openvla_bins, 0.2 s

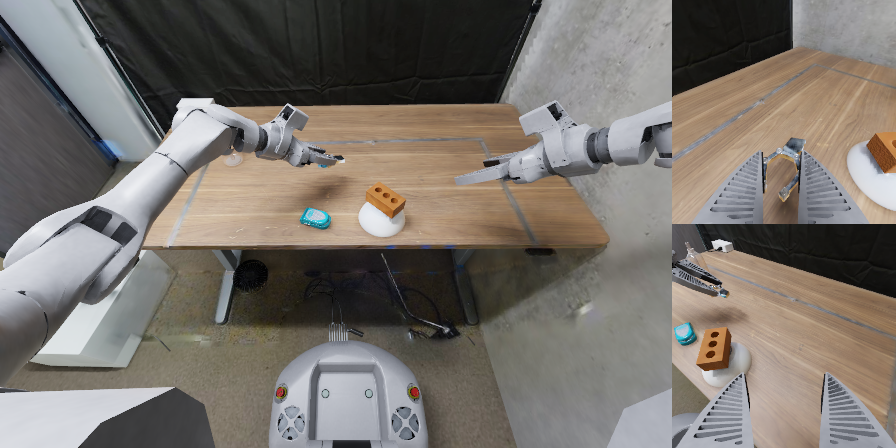R 343 -130 672, -37 -1 93, 83 -46 33, 97. L -27 -203 817, 62 -3 79, 63 61 -48, 48. Base. Head 0 53. Camera 658, -1 -60 -80

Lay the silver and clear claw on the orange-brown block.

128 128 128 128 128 128 211 160 143 98 126 149 156 85 128 128 128 128 128
